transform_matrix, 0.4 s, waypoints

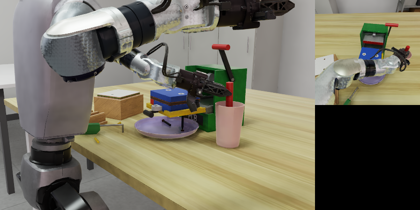R 236 -392 335, 91 -41 8, 42 91 -1, 0. L 368 -173 143, 70 -67 -27, -69 -72 0, 18. Camera -265 -676 291, 61 76 -22, 78 -62 0
right matrix: 0.068 0.416 0.907 0.236 -0.042 0.909 -0.414 -0.392 -0.997 -0.010 0.080 0.335; gripper: 0.000
left matrix: 0.196 -0.691 0.696 0.368 -0.182 -0.723 -0.666 -0.173 0.964 0.003 -0.268 0.143; gripper: 0.018

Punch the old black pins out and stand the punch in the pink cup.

right matrix: 0.070 0.415 0.907 0.236 -0.043 0.910 -0.413 -0.393 -0.997 -0.010 0.081 0.336
left matrix: 0.190 -0.692 0.696 0.367 -0.201 -0.722 -0.662 -0.171 0.961 -0.014 -0.277 0.124; gripper: 0.000
